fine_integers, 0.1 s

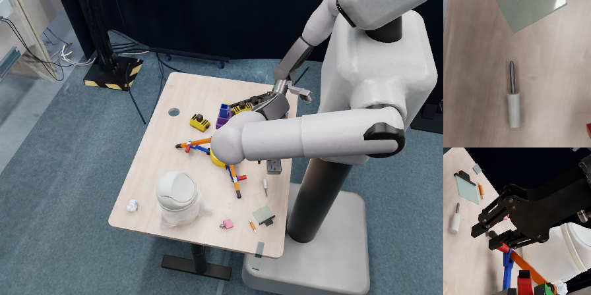R 210 -158 127, 18 97 -16, 54 3 84, 14. L 200 -42 76, 0 -2 -100, 98 22 0, 29. Camera 214 696 1121, 11 -59 -80, -98 -19 0
20963,-15821,12714,-7995,-20692,-18633,1365,19988,-4155,7631,19528,24455,-156,2895

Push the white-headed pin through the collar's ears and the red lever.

20973,-15836,12706,-7985,-20689,-18639,0,19978,-4674,7108,19396,24737,-18,2860
